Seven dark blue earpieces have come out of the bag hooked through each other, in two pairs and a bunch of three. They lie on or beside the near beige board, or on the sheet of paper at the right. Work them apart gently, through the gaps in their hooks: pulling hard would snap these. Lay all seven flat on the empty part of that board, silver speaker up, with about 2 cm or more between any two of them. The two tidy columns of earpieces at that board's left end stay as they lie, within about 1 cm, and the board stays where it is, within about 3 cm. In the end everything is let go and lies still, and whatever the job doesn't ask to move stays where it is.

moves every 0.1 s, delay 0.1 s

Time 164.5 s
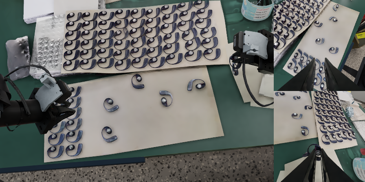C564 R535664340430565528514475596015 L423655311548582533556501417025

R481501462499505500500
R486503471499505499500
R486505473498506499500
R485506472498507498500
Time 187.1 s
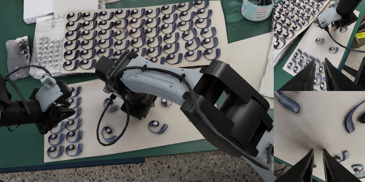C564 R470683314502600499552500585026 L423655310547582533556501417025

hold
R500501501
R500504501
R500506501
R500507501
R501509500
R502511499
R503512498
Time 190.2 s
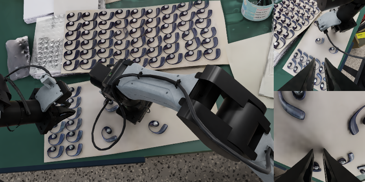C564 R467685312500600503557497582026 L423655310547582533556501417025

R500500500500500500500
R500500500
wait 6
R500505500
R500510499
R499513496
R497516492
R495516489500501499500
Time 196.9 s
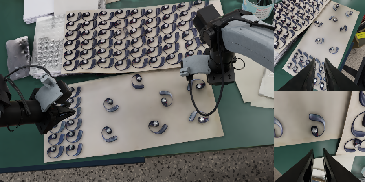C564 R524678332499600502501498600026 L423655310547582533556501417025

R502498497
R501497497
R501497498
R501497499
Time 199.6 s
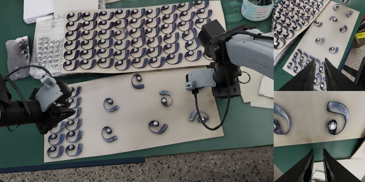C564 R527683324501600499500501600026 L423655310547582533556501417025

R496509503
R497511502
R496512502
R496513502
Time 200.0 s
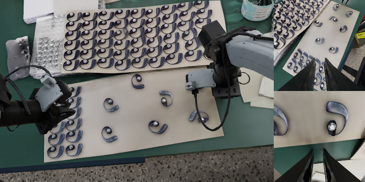C564 R527684324500600500500500600026 L423655310547582533556501417025

R497511502
R497510502
R497510501
R497510501
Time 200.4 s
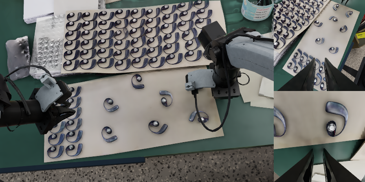C564 R527685325500600501500499600026 L423655310547582533556501417025

R498510500
R498510500
R498509500
R500500500500500500500
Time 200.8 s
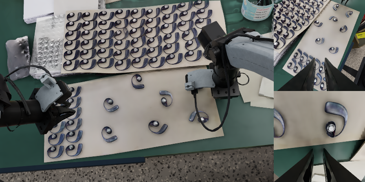C564 R526685325500600501501499600026 L423655310547582533556501417025

hold
R500499500
R500498500
R500497500
R500496500
R500496500
R500495500
R500495500
R496496499
R492497499
R489497496
R488497494
R490496491
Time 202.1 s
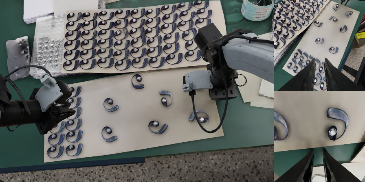C564 R524685324500600501500499600026 L423655310547582533556501417025

R492497490
R493497489
R495497491
R495496491
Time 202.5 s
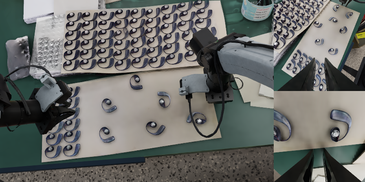C564 R522685321501600501500499600026 L423655310547582533556501417025

R495497491
R494496490
R494496491
R494496494
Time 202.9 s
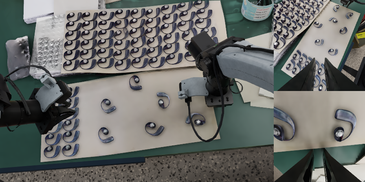C564 R522685319502600501500499600026 L423655310547582533556501417025

R495496497
R496497498
R496496499
R496496499
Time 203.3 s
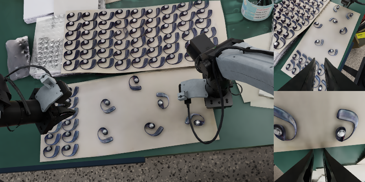C564 R522685318502600500500500600026 L423655310547582533556501417025

R496496499
R496497500
R497498500
hold
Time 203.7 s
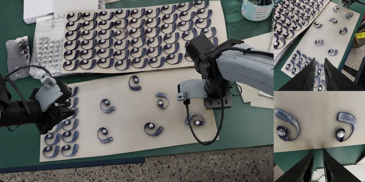C564 R520684318500600501500499600026 L423655310547582533556501417025

R501499502
R502499502
R502499502
R502500502
R502500502
R502500502
R502500502
R502500501
hold
R504495501 L492503502494494501500
R508490501 L485505505488488502500
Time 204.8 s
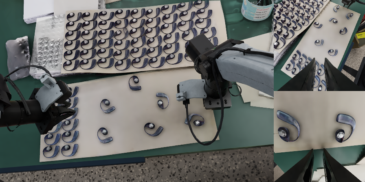C564 R520684318500600501500499600026 L423655310547582533556500417025

R507482500 L473509509484482504500
R506476499499500499500 L464511512481479505500
R511469494499503499500 L462513511482480506500
R518464491498506499500 L462513509484481506500
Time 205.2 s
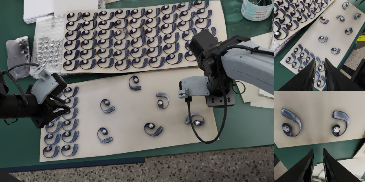C564 R522680318499600502502498600026 L417657314541587528568492427025

R526462486498509499500 L463512506486482506500
R520473488497507498500 L473509503490487504500
R520474486496508498500 L473508505490487504500
R522474485496509498500 L471509506490486505500
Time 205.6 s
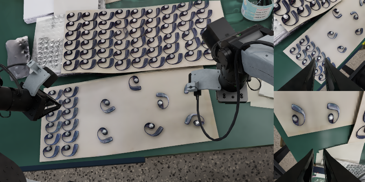C564 R528669316499600504509496600026 L408661317534591523578487439025

R526467483496511498500 L465510508489484506500
R520473487497509499500 L473509504491488505500
R516476488497510499500 L468511506489485506500
R515481487496512498500 L462512508488482507500
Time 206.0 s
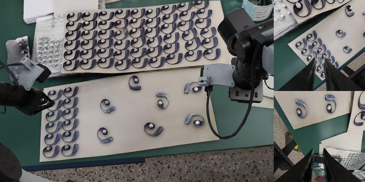C564 R535660312500600503519497598026 L400663320527594519586485451025

R512485489496510498500 L465511508490484506500
R508488494498507499500 L462513506489482507500
R504493496498504499500 L460514506488480508500
R502496498498502499500 L465511506490483507500
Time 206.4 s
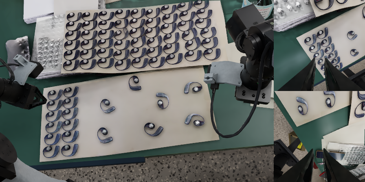C564 R537657310501600501526499597026 L390666324519597514593486467025

R501497499 L465517505489482507500
R501497500 L466519503489482507500
R501497500 L467519504490483508500
R500497500 L472520501491483508500
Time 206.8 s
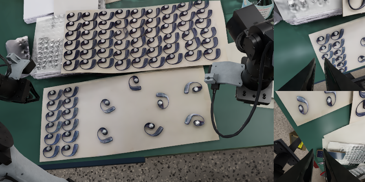C564 R538657310502600501527499596026 L383670326513599509597489481025

R500499500 L476519500492484508500
L477518502494485508500
L479517504495487508500
L482513503496490507500
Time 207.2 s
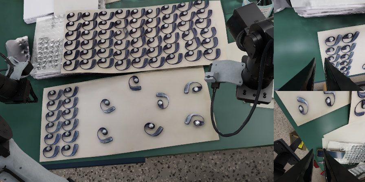C564 R538656310502600500527499596026 L378675326508600503600492495025

L485512503497492507500
L487511503498494506500
L489513503498494506500
L491516501497495505500
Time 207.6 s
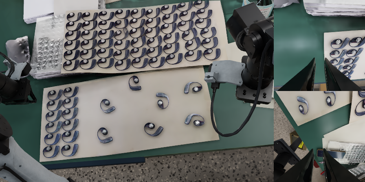C564 R538656310502600500527500596026 L375677327503600502600497503025

L493517499496495504500
L495516497496496503500
L497514497496498502500
L497512497496499502500
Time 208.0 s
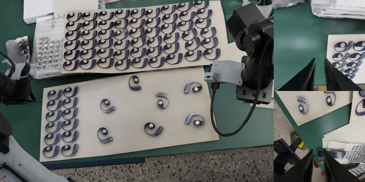C564 R538656310502600500527500596026 L374679328501600502600499507025

L498511497497499502500
L498511497497499502500
L498510497497500502500
L498508498497500501500
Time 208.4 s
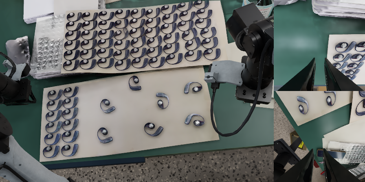C564 R538656310502600500527500596026 L374680327501600501600499507025

L499506499
L499503499
hold
hold
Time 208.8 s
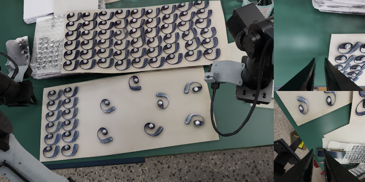C564 R538656310502600500527500596026 L374682327500600499600500507025

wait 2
L500502500
L500505500
L500507500
L501509500
L501510500
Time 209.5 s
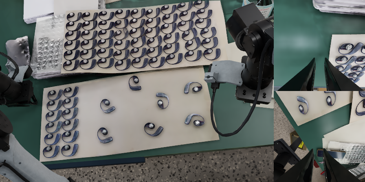C564 R538656310502600500527500596026 L373682327499600499600501507025

L501510500
L501510500
L501509500
L501509500
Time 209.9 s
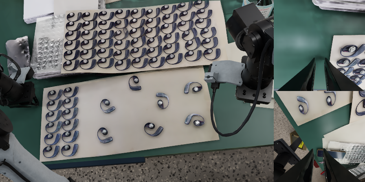C564 R538656310502600500527500596026 L373685327499600499600501507025

L501509500
L501509500
L501507499
L500500500
